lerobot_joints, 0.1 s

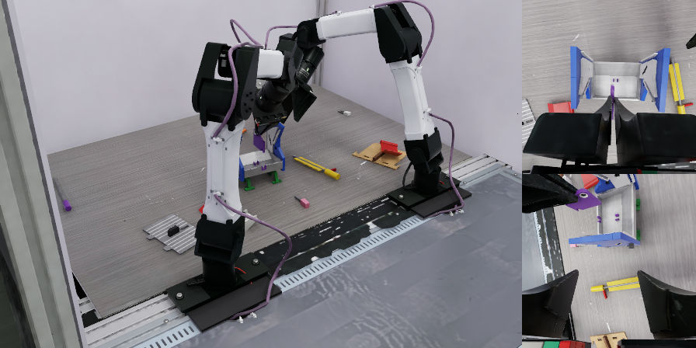R joints 14 112 95 -72 -50 -53, 315 -108 148, -17 75 -63, 88 -17 -44, 83. L joints -56 97 79 -40 -33 -39, 283 13 156, 70 -8 -71, -13 -99 -2, 4. Camera -726 720 745, 71 -50 -50, -58 -82 0
{"right_j1.pos": 14.2, "right_j2.pos": 111.7, "right_j3.pos": 95.0, "right_j4.pos": -71.9, "right_j5.pos": -50.3, "right_j6.pos": -53.3, "right_grip.pos": 93, "left_j1.pos": -56.3, "left_j2.pos": 96.5, "left_j3.pos": 78.6, "left_j4.pos": -40.4, "left_j5.pos": -32.6, "left_j6.pos": -39.0, "left_grip.pos": 5}

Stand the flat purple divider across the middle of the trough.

{"right_j1.pos": 14.2, "right_j2.pos": 111.4, "right_j3.pos": 94.9, "right_j4.pos": -72.0, "right_j5.pos": -51.0, "right_j6.pos": -53.3, "right_grip.pos": 93, "left_j1.pos": -54.9, "left_j2.pos": 99.4, "left_j3.pos": 74.0, "left_j4.pos": -31.4, "left_j5.pos": -30.5, "left_j6.pos": -37.3, "left_grip.pos": 0}
